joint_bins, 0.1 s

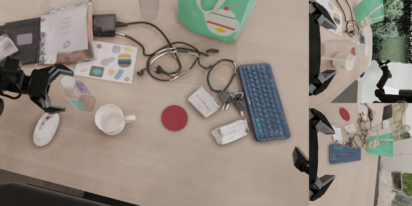R joints 22 -22 -42 -132 -6 55 59, 352 -429 182, 74 33 -59, 37 -93 -5, 107. L joints 12 41 3 -93 25 -9 -78, 337 240 120, 15 -95 -28, -99 -16 0, 107. Camera 159 -61 810, 29 8 -95, 27 -96 0

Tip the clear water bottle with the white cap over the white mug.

128 128 128 128 128 128 128 255 128 128 128 128 128 128 128 246
